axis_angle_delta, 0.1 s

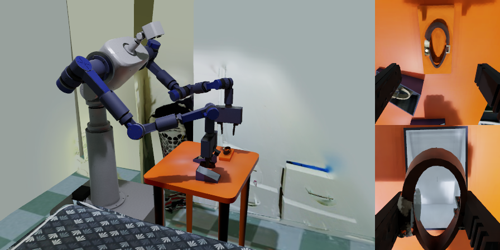R 571 -169 86, 0 0 -100, 3 -100 0, 37. L 594 124 144, 2 -1 -100, 100 3 2, 58. Camera 1010 -1676 858, -32 88 -34, 94 34 0

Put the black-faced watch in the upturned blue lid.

right position: 0.5 0.0 -1.0; rotation: 0.01 0.04 1.00 0.5; gripper: 2.6
left position: 0.0 0.0 0.0; rotation: 0.64 -0.68 -0.35 0.1; gripper: 5.8
